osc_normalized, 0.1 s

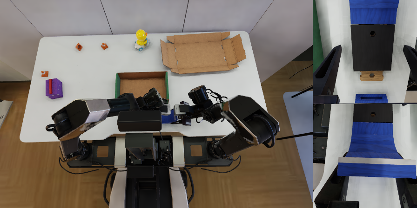R 148 -115 22, -3 76 -65, 100 5 1, 54. L 145 -28 29, 1 -35 -94, -100 -4 0, 83. Camera -48 -36 820, 31 0 -95, -1 -100 0

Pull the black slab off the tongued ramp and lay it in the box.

[0.000, 0.000, 0.000, 0.000, 0.000, 0.000, 0.74, 0.001, -0.006, -0.018, 0.000, 0.000, 0.000, -0.75]
